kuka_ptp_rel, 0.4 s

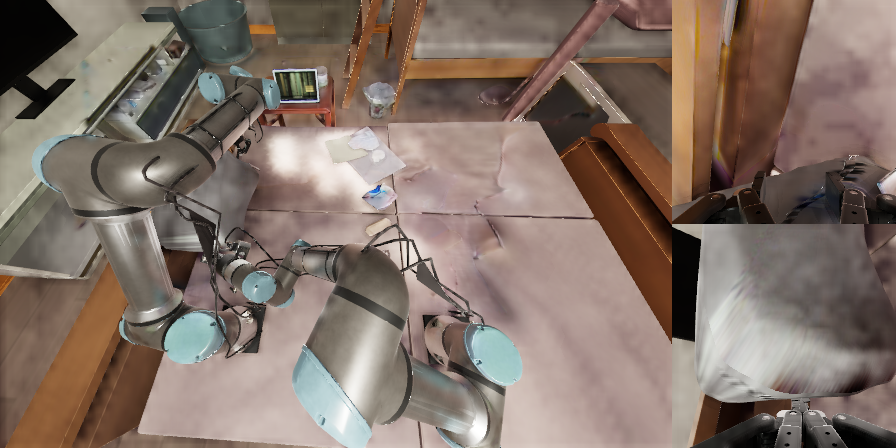R joints 155 -40 93 -208 -90 254, 238 459 115, 38 82 -42, 8 -49 -87, 1. L joints 80 -49 60 -71 -67 144, 660 494 157, -38 46 -80, 22 -80 -57, 57. Camera 69 -1 766, 42 4 -91, 4 -100 -2

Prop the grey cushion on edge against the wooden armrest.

R: PTP_REL {A1 1.25, A2 -0.42, A3 0.83, A4 -0.41, A5 -1.19, A6 0.54}
R: GRIP(0.0)
L: PTP_REL {A1 0.15, A2 2.13, A3 -3.76, A4 1.37, A5 0.15, A6 0.14}
L: GRIP(56.6)
